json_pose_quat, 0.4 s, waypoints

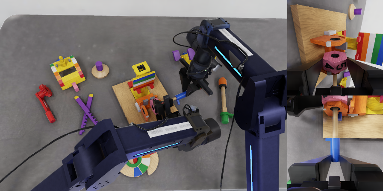R 398 -162 66, -22 17 -96, 89 43 -13, 18. L 335 -58 64, 78 40 -49, 44 20 87, 46. Camera 8 -2 700, 51 -2 -86, 0 -100 2
{"right": {"position": [0.398, -0.162, 0.066], "rotation": [0.141, -0.532, -0.835, -0.014], "gripper": 0.018}, "left": {"position": [0.335, -0.058, 0.064], "rotation": [0.259, 0.456, 0.732, 0.436], "gripper": 0.046}}

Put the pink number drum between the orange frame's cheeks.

{"right": {"position": [0.392, -0.149, 0.066], "rotation": [0.145, -0.532, -0.834, -0.015], "gripper": 0.000}, "left": {"gripper": 0.000}}
